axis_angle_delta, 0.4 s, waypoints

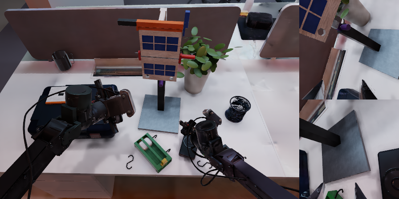R 387 -115 153, 79 25 -56, -23 -73 -65, 30. L 387 117 312, 73 -51 -45, -64 -31 -70, 33. Camera 4 -4 815, 61 6 -79, 5 -100 -3

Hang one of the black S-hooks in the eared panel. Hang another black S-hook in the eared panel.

right position: -4.5 -4.0 -3.8; rotation: -0.88 0.45 0.16 16.5; gripper: 3.0
left position: -2.8 1.6 -10.7; rotation: -0.09 0.93 0.35 21.5; gripper: 3.2
